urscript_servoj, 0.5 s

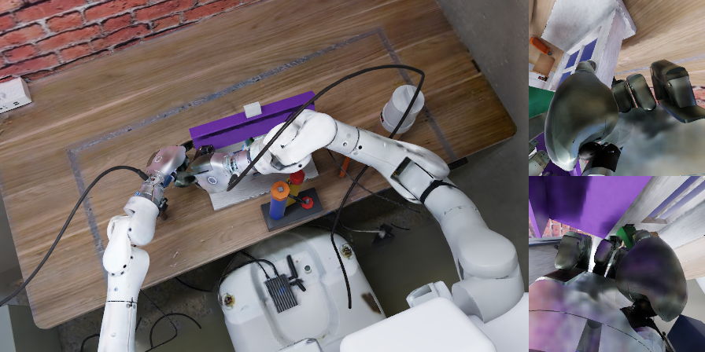R joints -9 -18 -47 -105 -66 56 43, 501 135 228, 37 0 -93, -2 -100 -1, 9, tips 44 -151 235, 44 -168 235, 32 -140 150, 53 -143 142, 67 -149 120. L joints 48 58 22 -105 2 -2 -22, 544 147 154, -5 -70 -71, 100 -7 0, 35, tips -8 144 239, -8 192 238, 4 149 142, 22 153 132, 41 163 118. Camera 101 162 1357, 28 -12 -95, -39 -92 0
servoj([-0.1554, -0.3125, -0.8162, -1.8251, -1.1582, 0.9711, 0.7463]) # right
rq_move(230) # right
set_thumb([0.044, -0.151, 0.235]) # right
set_index([0.044, -0.168, 0.235]) # right
set_middle([0.032, -0.140, 0.150]) # right
set_ring([0.053, -0.143, 0.142]) # right
set_little([0.067, -0.149, 0.120]) # right
servoj([0.8430, 1.0192, 0.3781, -1.8320, 0.0411, -0.0275, -0.3811]) # left
rq_move(163) # left
set_thumb([-0.008, 0.144, 0.239]) # left
set_index([-0.008, 0.192, 0.238]) # left
set_middle([0.004, 0.149, 0.142]) # left
set_ring([0.022, 0.153, 0.132]) # left
set_little([0.041, 0.163, 0.118]) # left

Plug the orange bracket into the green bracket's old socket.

servoj([-0.1533, -0.3149, -0.8139, -1.8269, -1.1614, 0.9743, 0.7453]) # right
rq_move(165) # right
set_thumb([0.041, -0.140, 0.240]) # right
set_index([0.043, -0.181, 0.240]) # right
servoj([0.8459, 1.0214, 0.3740, -1.8395, 0.0388, -0.0215, -0.3827]) # left
rq_move(90) # left
set_thumb([-0.013, 0.133, 0.242]) # left
set_index([-0.012, 0.204, 0.239]) # left
